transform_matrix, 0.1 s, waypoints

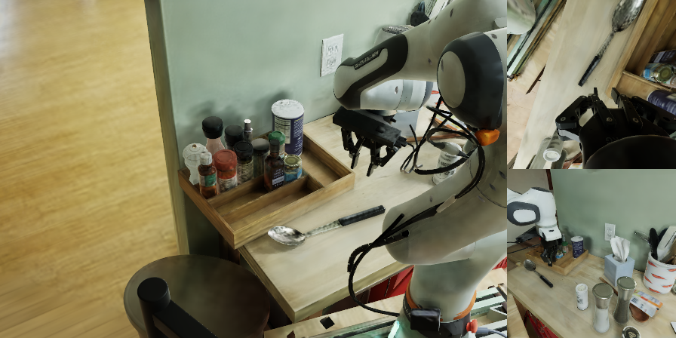R 361 -4 118, -2 11 -99, 77 63 5, 38. Camera -539 495 984, 73 -19 -66, -26 -97 -1
matrix: -0.635 0.772 -0.024 0.361 0.766 0.633 0.110 -0.004 0.100 0.052 -0.994 0.118; gripper: 0.038

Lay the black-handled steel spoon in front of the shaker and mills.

matrix: -0.369 0.929 -0.016 0.330 0.920 0.368 0.136 0.020 0.133 0.035 -0.991 0.094
